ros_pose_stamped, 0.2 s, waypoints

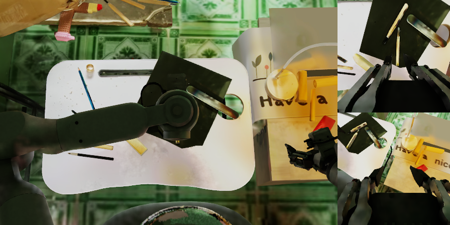R 315 -332 141, 54 21 -82, 35 -94 -1, 69. L 402 -16 69, 18 -2 -98, -5 -100 1, 29. Camera 119 16 1220, 25 -1 -97, -4 -100 0
right_pose: {position: {x: 0.3150, y: -0.3320, z: 0.1406}, orientation: {x: -0.939, y: -0.168, z: -0.296, w: 0.056}}
right_gripper: {position: 0.0693}
left_pose: {position: {x: 0.4021, y: -0.0156, z: 0.0687}, orientation: {x: 0.996, y: -0.024, z: 0.090, w: 0.006}}
left_gripper: {position: 0.0290}

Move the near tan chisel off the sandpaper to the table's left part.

right_pose: {position: {x: 0.3149, y: -0.3319, z: 0.1405}, orientation: {x: -0.939, y: -0.168, z: -0.296, w: 0.056}}
right_gripper: {position: 0.0700}
left_pose: {position: {x: 0.4010, y: -0.0207, z: 0.0687}, orientation: {x: 0.996, y: -0.027, z: 0.089, w: 0.005}}
left_gripper: {position: 0.0291}
